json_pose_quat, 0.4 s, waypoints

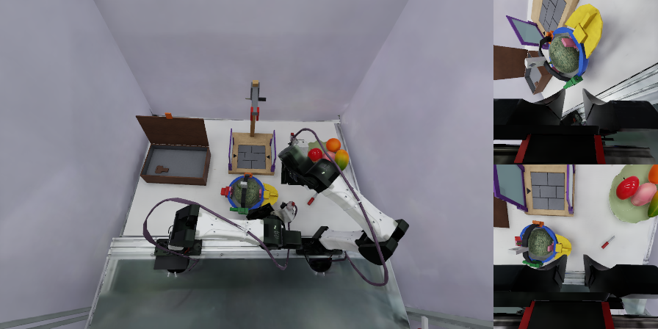R 225 -159 258, 61 2 -79, 1 -100 -2, 39. L 99 -24 168, 74 0 -67, -56 -55 -62, 40. Camera -132 25 973, 50 -2 -87, -1 -100 2
{"right": {"position": [0.225, -0.159, 0.258], "rotation": [0.010, -0.946, -0.003, -0.324], "gripper": 0.039}, "left": {"position": [0.099, -0.024, 0.168], "rotation": [0.193, -0.805, 0.432, -0.358], "gripper": 0.040}}

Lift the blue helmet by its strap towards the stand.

{"right": {"position": [0.239, -0.193, 0.265], "rotation": [0.037, -0.942, -0.085, -0.322]}, "left": {"position": [0.121, -0.014, 0.226], "rotation": [0.141, -0.811, 0.347, -0.449]}}
